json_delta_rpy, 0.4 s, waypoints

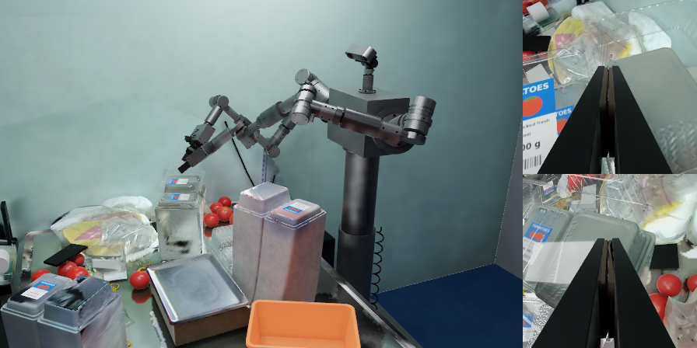R 619 -302 334, 64 27 -72, 10 -96 -28, 0. L 657 -190 330, 66 -42 -63, -58 -81 -6, 0. Camera 976 1617 969, -32 -88 -34, -94 34 0

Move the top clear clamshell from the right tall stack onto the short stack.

{"right": {"position": {"x": 0.1, "y": 0.5, "z": 3.3}, "rotation": {"roll": 0.0, "pitch": -0.2, "yaw": 0.0}}, "left": {"position": {"x": 0.2, "y": 0.5, "z": 3.6}, "rotation": {"roll": 0.0, "pitch": -0.1, "yaw": 0.0}}}
